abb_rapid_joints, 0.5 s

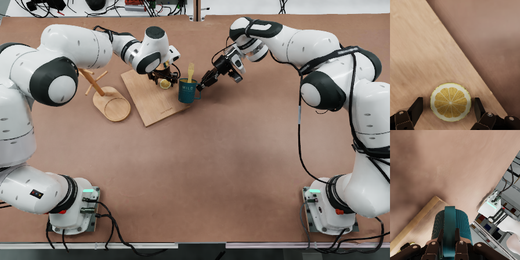R joints 28 54 0 -81 67 102 95, 471 1 101, -54 72 -43, -72 -14 68, 18. L joints -23 40 -11 -103 15 141 -35, 539 175 23, 0 2 -100, -16 -99 -2, 76. Camera -93 14 1041, 35 1 -94, 0 -100 -1
T_ROB_R: MoveAbsJ [28.3,53.6,0.3,-81.0,67.0,102.1,94.6], vmax, fine, tool0;
T_ROB_R: g_MoveTo 18.4;
T_ROB_L: MoveAbsJ [-23.2,40.0,-10.9,-103.5,14.8,140.6,-34.8], vmax, fine, tool0;
T_ROB_L: g_MoveTo 75.9;

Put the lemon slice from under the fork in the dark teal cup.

T_ROB_R: g_MoveTo 0.0;
T_ROB_L: MoveAbsJ [-23.0,40.4,-10.6,-102.8,12.3,141.0,-31.8], vmax, fine, tool0;
T_ROB_L: g_MoveTo 75.8;
